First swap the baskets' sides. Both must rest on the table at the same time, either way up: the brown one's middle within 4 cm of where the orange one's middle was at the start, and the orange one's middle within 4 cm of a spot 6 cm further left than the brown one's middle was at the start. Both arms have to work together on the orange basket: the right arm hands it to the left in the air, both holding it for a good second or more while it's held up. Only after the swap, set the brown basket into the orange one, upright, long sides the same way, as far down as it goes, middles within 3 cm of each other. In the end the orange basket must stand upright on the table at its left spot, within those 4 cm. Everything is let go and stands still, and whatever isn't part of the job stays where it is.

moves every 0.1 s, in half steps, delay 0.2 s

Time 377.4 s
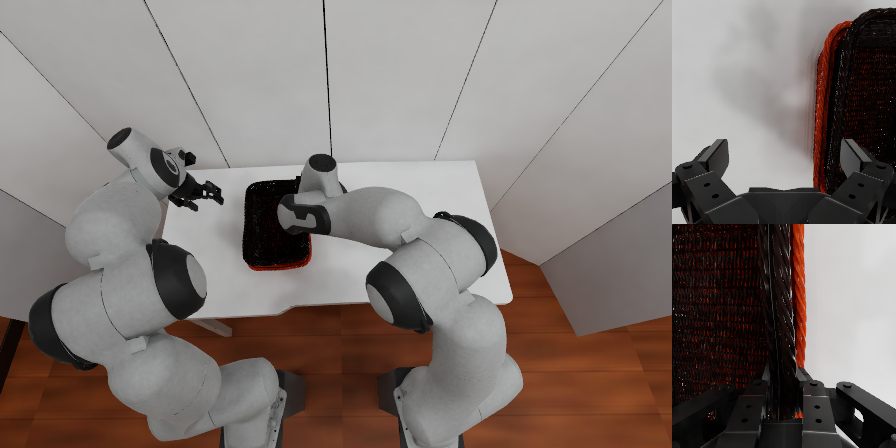C564 R464754372477597498597523508010e530629290 L393730376527596502596473509085e419618275

R502518504501496503539
R502514504499496502539
R503514502499496502539
R503514502499496502527
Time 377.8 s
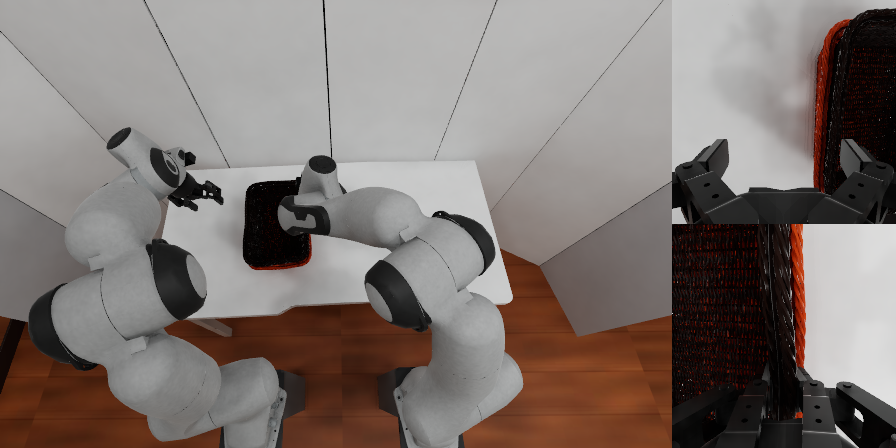C564 R464755372477597499597523508017e530630291 L393730376527596502596473509085e419618275

R503512502499496502515
R504510500
R504508500
R502504501
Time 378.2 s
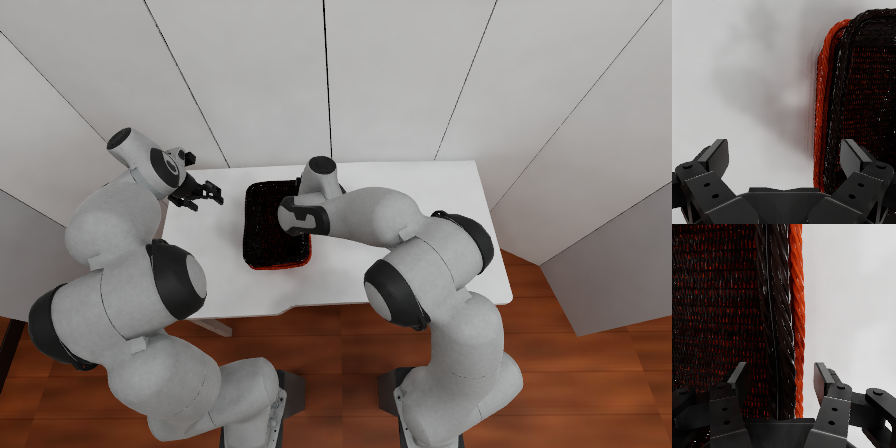C564 R464756373477597499597523508050e530630291 L393730376527596502596473509085e419618274

hold
hold
R497498498
R498498496
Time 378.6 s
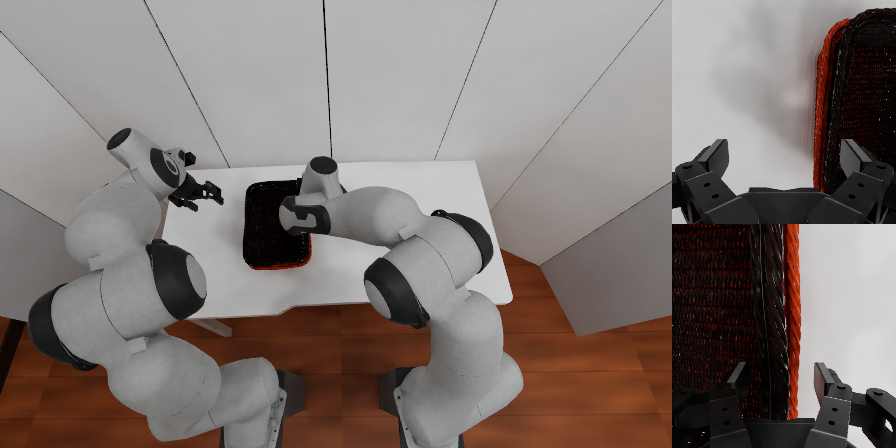C564 R465757373477597498597523510050e530631292 L393730376527596502596473509085e419618274

hold
R505482499499500502506
R510462499499500502506
R521420500500500500519
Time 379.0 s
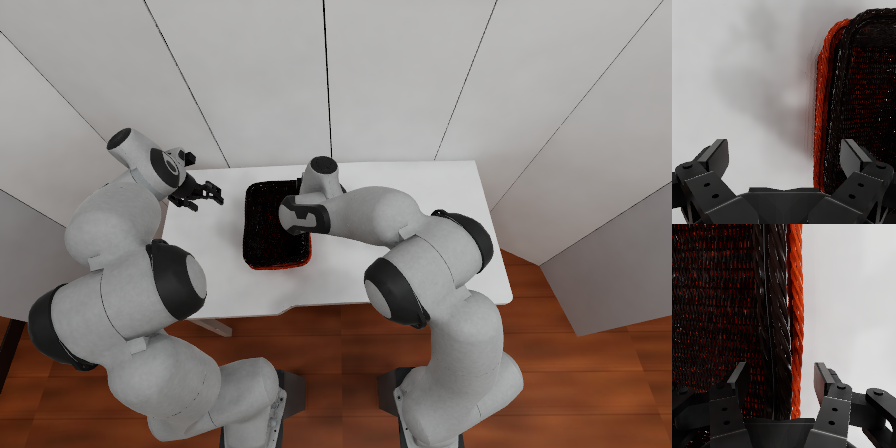C564 R464757373477597498597523509050e530631292 L393730376527596502596473509085e419618274

R533382496498500499514
R538360490498500499523
R543354486499500497511
R541382482499500497514
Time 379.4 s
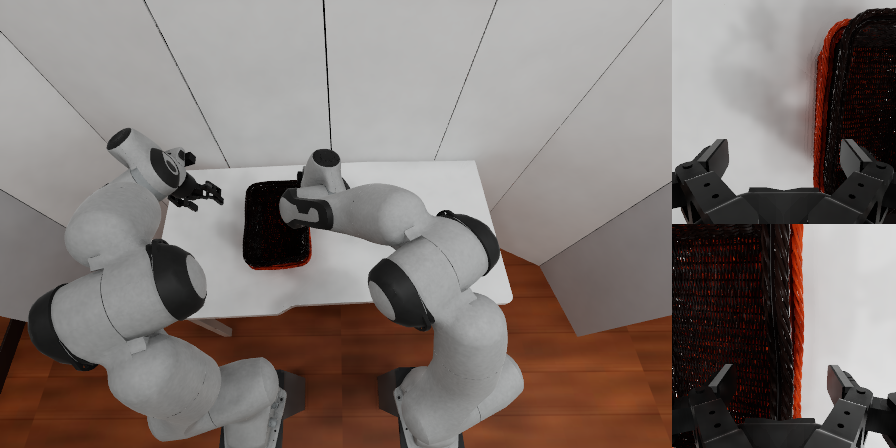C564 R465752375475597499596525509069e532629291 L393730376527596502596473509085e419618274

R535414479499500495505
R529454478497500494500
R524482479497500494500
R523494481497500494500
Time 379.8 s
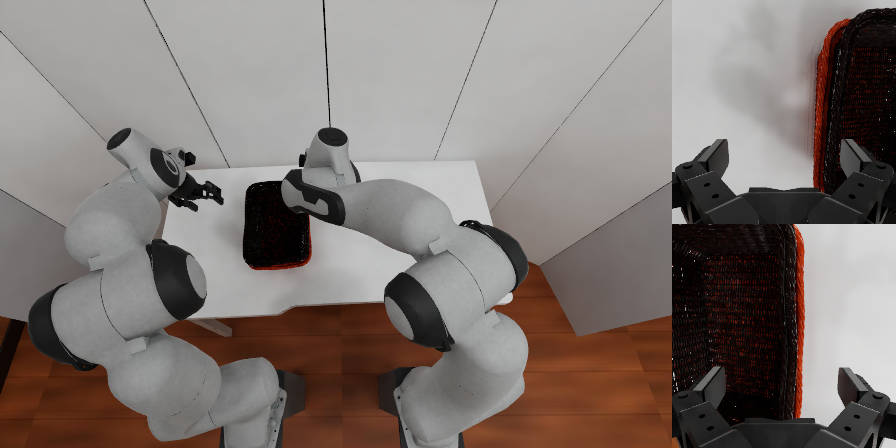C564 R468732376474596499596526510085e537623283 L393730376527596502596473509085e419618274

R522496482497500494500
R522496482499500495500
R522496482499500495500
R520496486499500495500
